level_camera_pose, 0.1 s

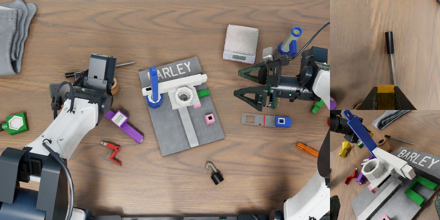R 197 766 339, -95 22 20, 29 48 83, 91. L -226 821 356, -42 75 51, -7 -59 80, 15. Camera 925, 0 95 33, 100 0 0
R549692335405522520529548583091 L444705339458575551493441580015

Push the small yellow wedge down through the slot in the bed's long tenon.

L447698338454559566503426567000
